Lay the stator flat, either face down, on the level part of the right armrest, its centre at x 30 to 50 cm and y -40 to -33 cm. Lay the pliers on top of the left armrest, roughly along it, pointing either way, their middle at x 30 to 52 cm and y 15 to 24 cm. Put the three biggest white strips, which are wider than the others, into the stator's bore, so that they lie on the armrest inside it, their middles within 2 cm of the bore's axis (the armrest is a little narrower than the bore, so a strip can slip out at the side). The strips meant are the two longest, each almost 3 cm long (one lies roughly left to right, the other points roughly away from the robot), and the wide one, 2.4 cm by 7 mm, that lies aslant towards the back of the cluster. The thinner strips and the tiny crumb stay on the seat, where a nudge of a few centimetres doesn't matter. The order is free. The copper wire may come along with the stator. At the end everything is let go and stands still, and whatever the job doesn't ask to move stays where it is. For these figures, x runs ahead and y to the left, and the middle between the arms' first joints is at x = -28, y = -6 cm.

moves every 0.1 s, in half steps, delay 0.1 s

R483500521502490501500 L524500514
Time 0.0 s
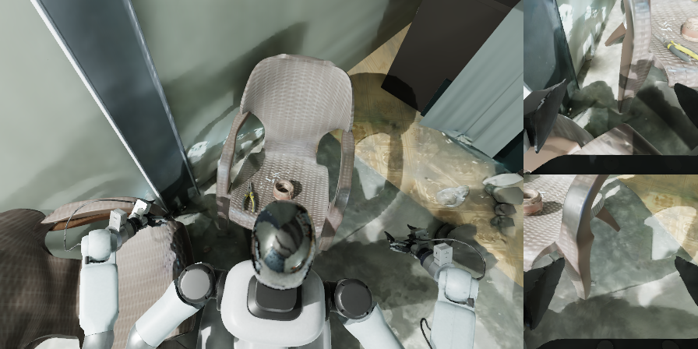C561 R632770342479557580596496528092e613731202 L408772367540558571588498452092e396738226

R465500543501482503500 L550502529503496499500
R448502570501470503500 L589500546505496498500e480488519
R436500585503462504500e598472586 L608502553504496500500e466478532
R429502594505458504500e606470610 L625506555502500501500
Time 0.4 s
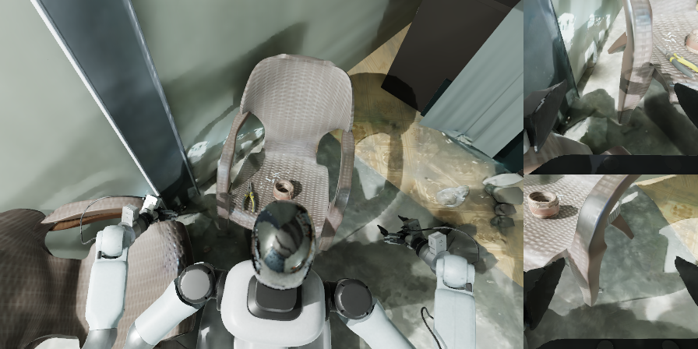C561 R622770355463555575589497546092e625729214 L421772377536556575590499457092e392738232

R428508596502456505500 L630504557505498498500
R425508599500456504500 L630502562507498499500e436486598
R426506602501456503500 L634504559505498498500e425458630
R421516593497458496500 L629514555499496502500
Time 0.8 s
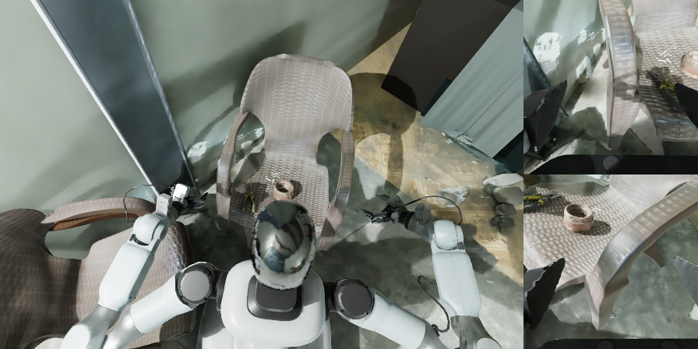C561 R605771375439552559569499572092e643724241 L445773391533552579592500462092e381734254

R417526588493460492500 L628524552494494504500
R407536577487460485492 L624538547487494509494
R407548566482464478492 L612558539477492515494
R403558553479466470486 L587566532471490519491
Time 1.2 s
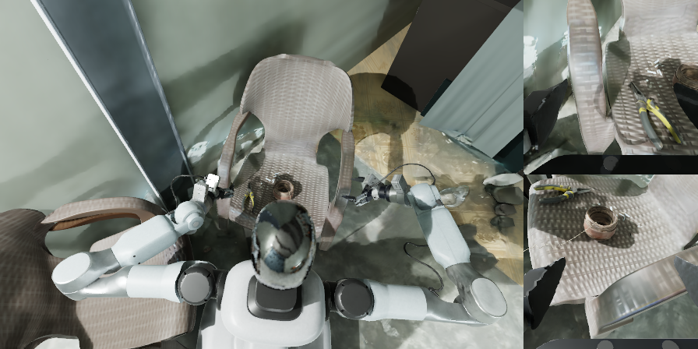C561 R587778391431563536546500589087e650717276 L470781400524562575595501468089e375718298

R401564543477468464489 L567564526468488520494
R399566533475472461485 L551562523469488518492
R399566528476474459489 L545558522470490516494e595470629
R400566527474472458485 L536560518469488518492
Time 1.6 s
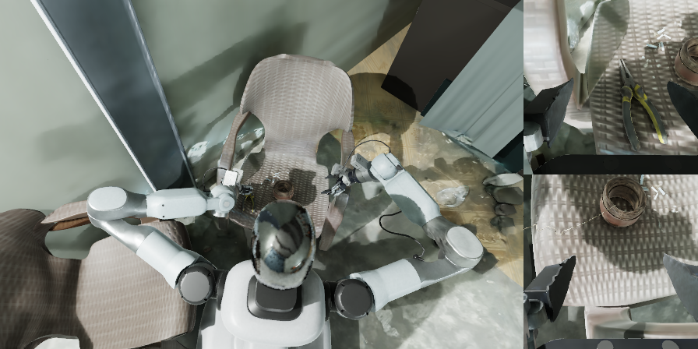C561 R567791398447584510528506596071e640711310 L482794403510581558597507475080e393703337

R402568528474472458490 L534558517469488518494
R406568532476474459485 L534558517470488516492
R406568532476476457490e311466652 L531560518470486516494
R417564528478478463487e306474623 L530554517472488515493
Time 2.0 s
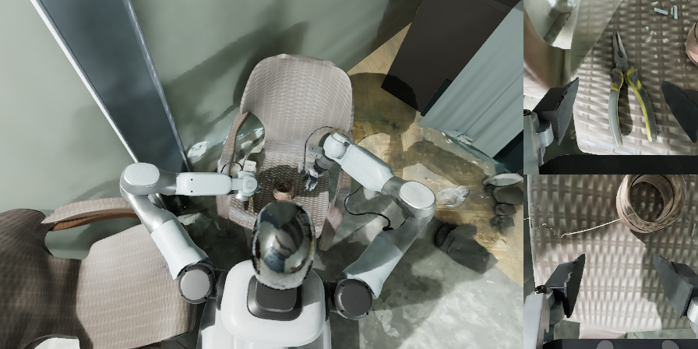C561 R548803402471595487513518598058e618707339 L488805404497592540597513480072e409702354

R432552529483480467492 L527548518475490514495e574536550
R456538530488490474492 L520536514481492511495e552540535
R466530523493492483495 L517528511486494506500
R486516515497496492500 L507512508494496504500
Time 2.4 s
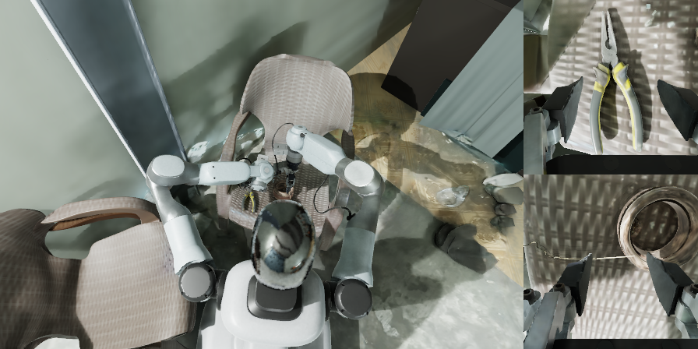C561 R534814406495596472505528596046e585706357 L494815406485596522597519483065e424707363

R498506508e476496504 L502502505
R504500502e491492500
R504498502
R499500502
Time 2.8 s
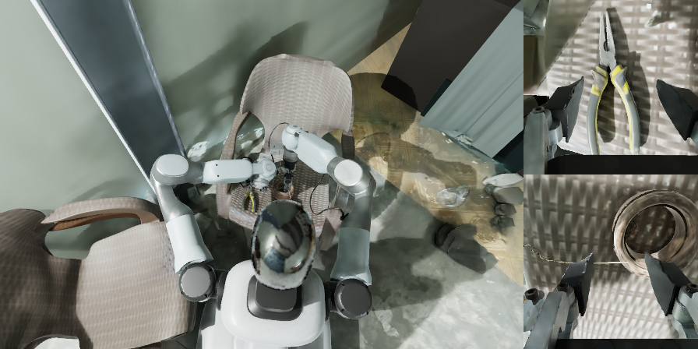C561 R534815407496596472505528596045e580707358 L494815406485596522597519484065e426708364

hold
hold
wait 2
R496522494 L493518501
R495546488 L486536502
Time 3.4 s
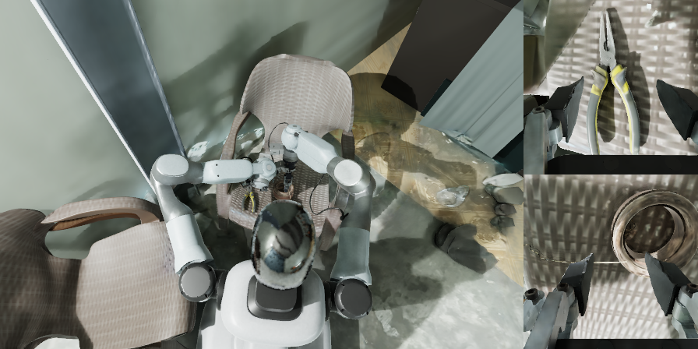C561 R534815408496596472505528596045e580708358 L494815406485596522597519484065e426708364

R493566479 L480550499
R494572475 L478554496e484542497
R496566476 L481546493e482542496
R497558479 L487538491
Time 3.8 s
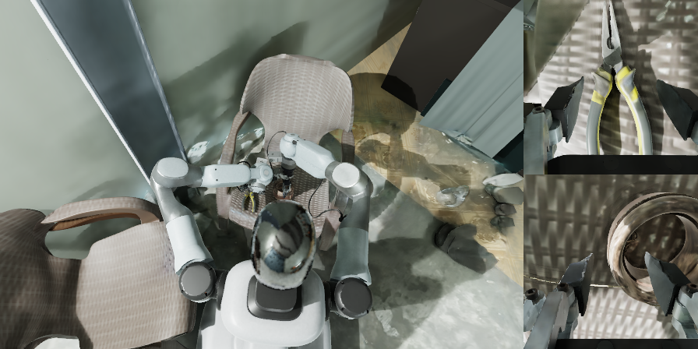C561 R532829404496596473505528596045e580714359 L490826405484596522597519483065e424714364

R499540484 L494524495
R499530488 L494520495
R501514494500502500460e496500500 L493512496500498500460
R502506496500502500460e496494500 L496504498500498500460e493512496
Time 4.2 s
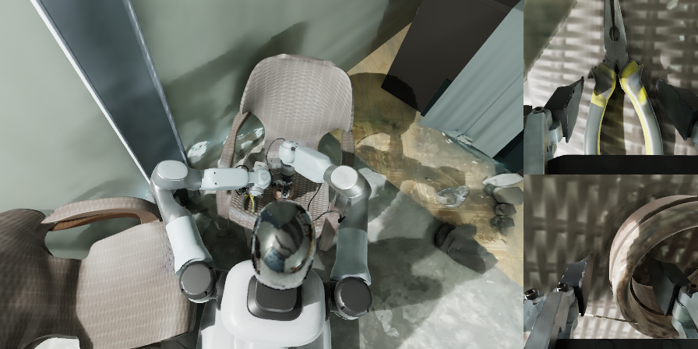C561 R532835402495596472506528596036e580718359 L489830405484596522597519484056e423718364

R504500500500500500465 L498500499500500500460e495510497
R501498498500500500484 L496502498498500499460
R501500498500500500483 L498502499500500500460
R501500498500500500483 L497502501500500500460
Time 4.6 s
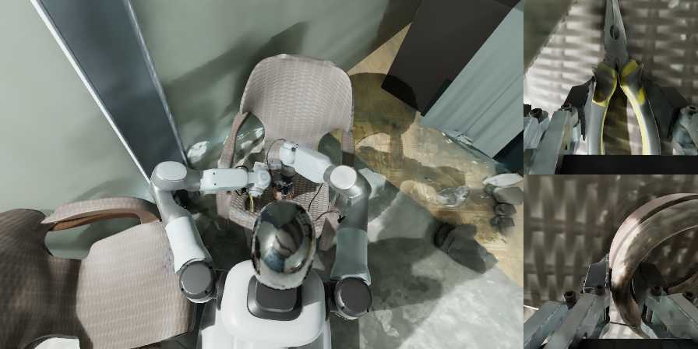C561 R532835402496596473506528596018e579717359 L489829405485596522597519484046e422719364

R501484503 L503486504
R501470507 L507472508
R505446512 L517448520
R509430518 L523432529
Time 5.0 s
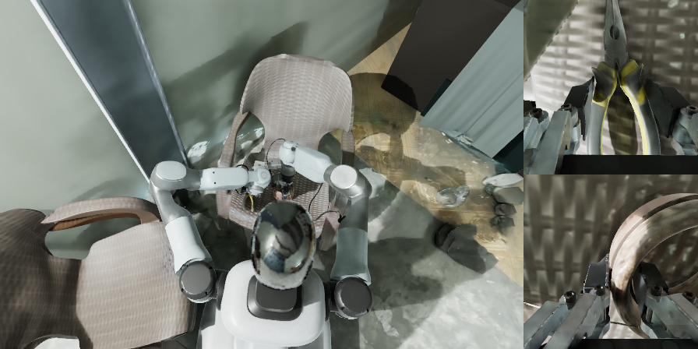C561 R532831401496596471505529596018e580714359 L490825405484597521597519484046e423716364

R510428516 L524432532
R510434512 L521440530
R504458506 L513464520
R501480507e496484498 L506484510
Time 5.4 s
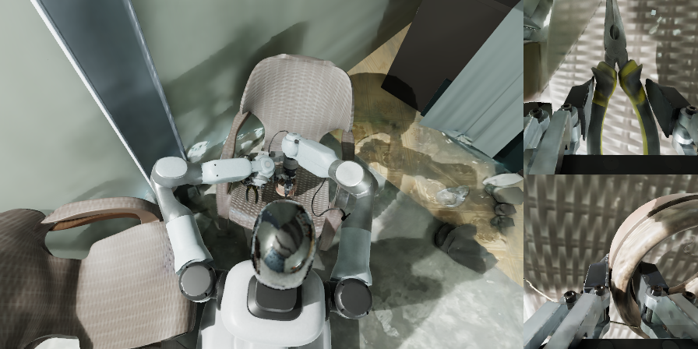C561 R535821403496596472505529596018e582708358 L493815410485596521597519484046e425712364

R499494506e493492501 L501496503
R501494507
R498492508
R497492510
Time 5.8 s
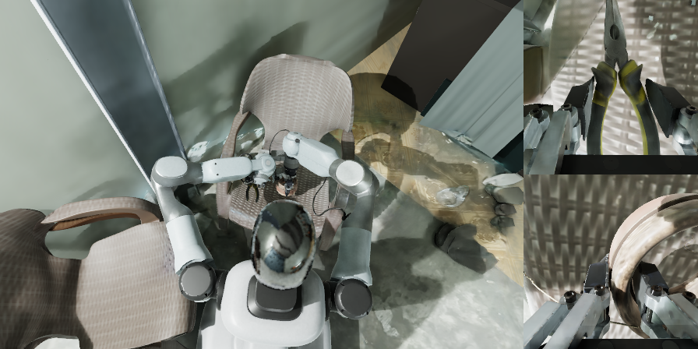C561 R535820403496596472506529596018e582706357 L493814410485596522597519484046e425711364

R497494505
R498496504
hold
hold
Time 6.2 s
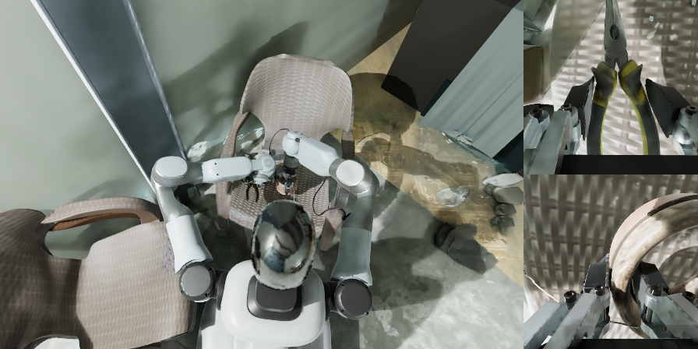C561 R535819403496596472506528596018e582705357 L493814410485596522597519484046e425711364

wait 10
R515480505503500499490 L502480510504502495490
R530458512507500499490 L502460519507504490490
R552430521514500498490 L503436530512506484490
R564416525519500498490 L506424534514508480490
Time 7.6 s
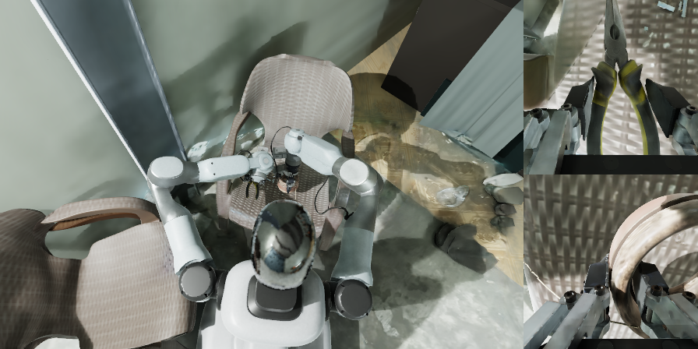C561 R539812405497597477505523597018e586699354 L494807414491596527598514483046e420709361

R565408523519500498490 L507416537516510477490
R565406523520500496490e542416451 L505412540518510478490
R569408523520500496490e535418448 L493416546517508479490
R575408524520500496490 L488422552514508480490
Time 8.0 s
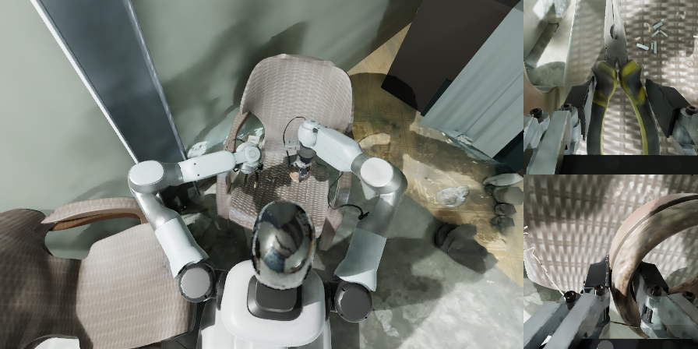C561 R550795410498599489506511599018e595686347 L495792422506593537597503477046e410706355

R586420524517502497490 L467438562511506483490
R592428525514502498490 L454450571509504487490
R602446523512502499490e533466456 L439470575505500494490e481480480
R608458524510500498490e531474460 L434484575e497458487
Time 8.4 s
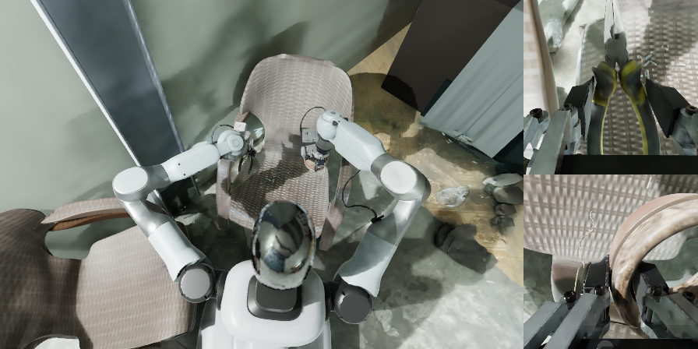C561 R566780414499600500506500600018e603676337 L489780434518589543596494472046e403704349

R618474522506502496490 L427492576
R623486522 L425496577
R623496522 L423498576
R620502523 L421500575
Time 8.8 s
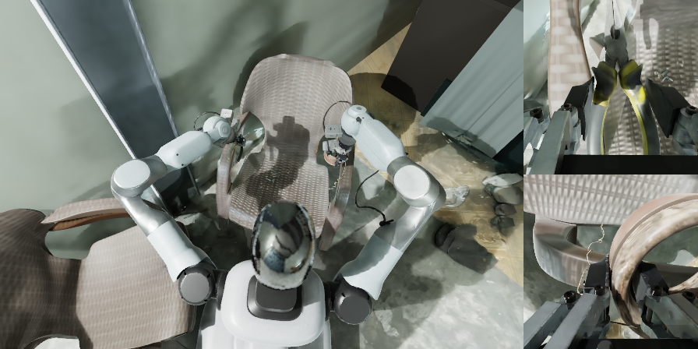C561 R591775418500600503505497600018e610675332 L475779450519588543596493471046e406692348

R590528517 L443522552
R561550512 L463540531
R526554502 L487546509e523490511
R512546499 L496540500e529480510
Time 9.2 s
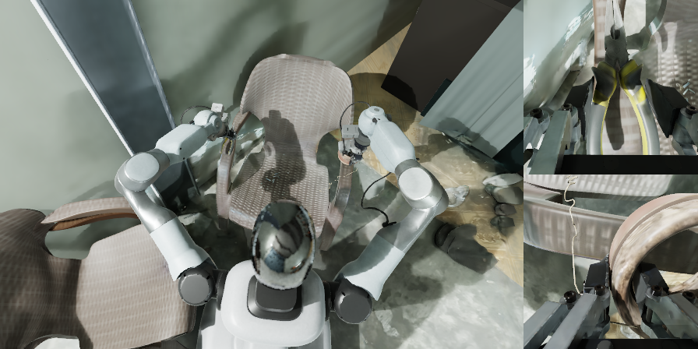C561 R603781420500600503506497600018e613679332 L467783457518588544596494473046e411687350

R506530501 L496522503
R507524499 L497516501
R506512501 L498510499
R506506501e495496502 L501506498e511488501
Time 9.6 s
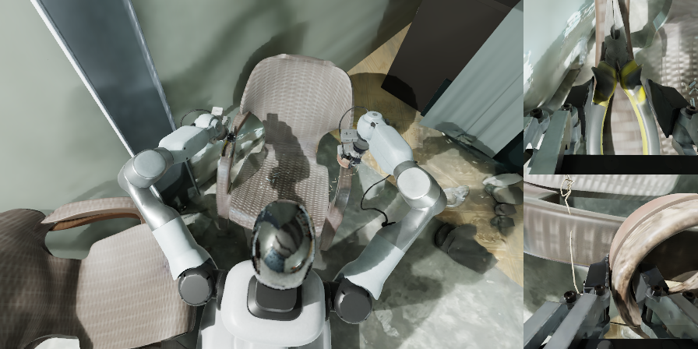C561 R603786420500600503506497600018e614681333 L467788457517588544596494473046e415685351

R506504501e495494502 L500504500e511488501
R509504500
R509504500
R509504500
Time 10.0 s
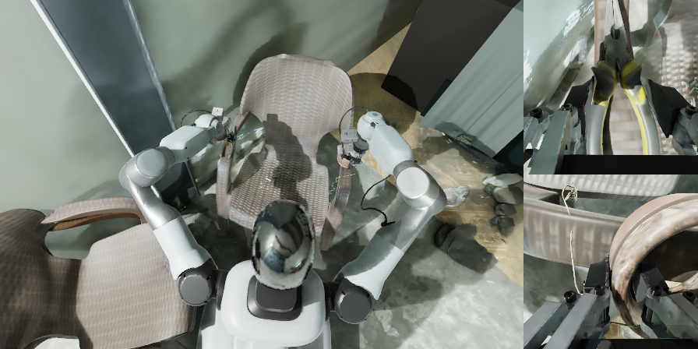C561 R603786420500600503506497600018e613681333 L467788457518588543596494472046e416684351

R506504501
R504504500
R504502500
R504502500
R504502500
R504502500
R504502502500500500517 L500502500500500500518
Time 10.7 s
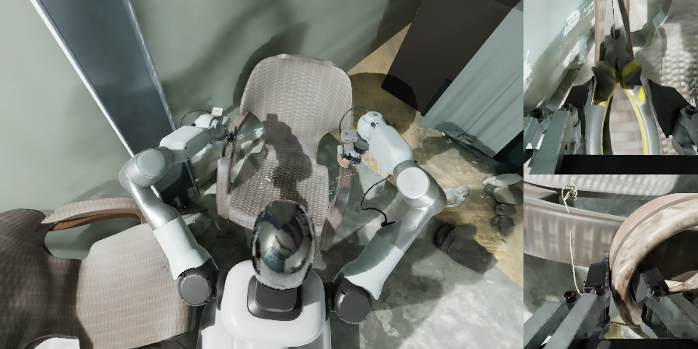C561 R603786421500600503506497600018e613681333 L467788457518588543596494472046e416684351

R504502502500500500517 L500500500500500500518
R504502500500500500514 L500500500500500500515
R498506495499500502506 L499502497500500500506
R496506494
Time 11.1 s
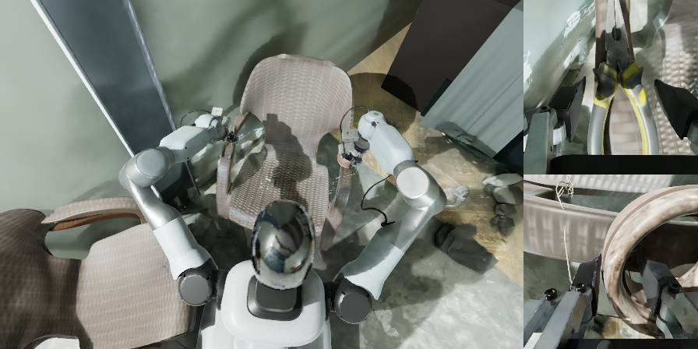C561 R604786422500600505506495600033e613681333 L467788457518588544596494473062e416684351

R498504495
hold
hold
R499472497 L500482496
R499444497 L499464493
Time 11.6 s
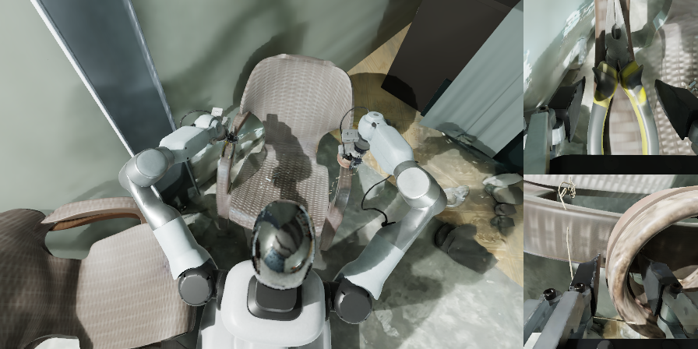C561 R604785420500600503506497600033e613679332 L467788457518588543596494473062e415683350

R499412502 L498444490
R497396501 L498436486e509448473
R450424511505514509500 L485436471e502438459
R405458520509528518500 L473438455
